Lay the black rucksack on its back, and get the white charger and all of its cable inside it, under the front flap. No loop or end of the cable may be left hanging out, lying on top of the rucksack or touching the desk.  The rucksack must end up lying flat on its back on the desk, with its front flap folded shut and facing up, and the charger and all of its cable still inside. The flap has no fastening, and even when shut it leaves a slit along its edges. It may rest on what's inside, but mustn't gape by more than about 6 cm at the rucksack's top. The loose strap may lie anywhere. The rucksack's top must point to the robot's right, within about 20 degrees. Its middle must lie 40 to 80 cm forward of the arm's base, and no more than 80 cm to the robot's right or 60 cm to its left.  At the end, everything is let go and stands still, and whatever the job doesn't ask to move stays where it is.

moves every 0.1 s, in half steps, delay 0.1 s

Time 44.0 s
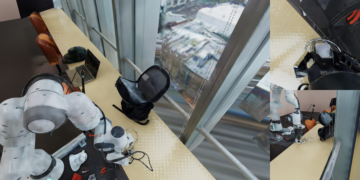C546 R475756337500600500402500520056e419592327

R500382497
R497342500502500499490
R487318499
R475356496
R467356492500502497490
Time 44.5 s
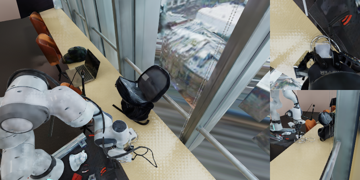C546 R480738338501600501402501519056e408585322

R463354490501502494490
R465342489500504493490
R467326489501504492490
R466320487502506489490
R467320485502506486490
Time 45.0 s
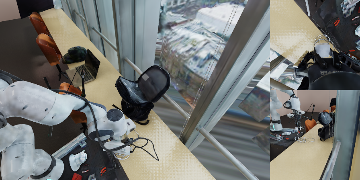C546 R480712339506600503402505519056e387576311

R467324482504506485490
R467328482504506482490
R471330484503506480490
R476330488502506479490
R484330492502508479490
